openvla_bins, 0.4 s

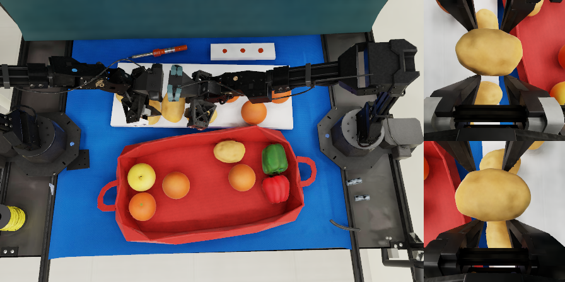R -73 -95 919, -54 16 82, 8 -97 24, 34. L -145 -95 903, 53 25 81, -4 96 -27, 35. Camera 977, 0 -30 -95

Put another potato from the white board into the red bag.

157 190 114 139 125 113 137 157 194 113 137 127 112 138
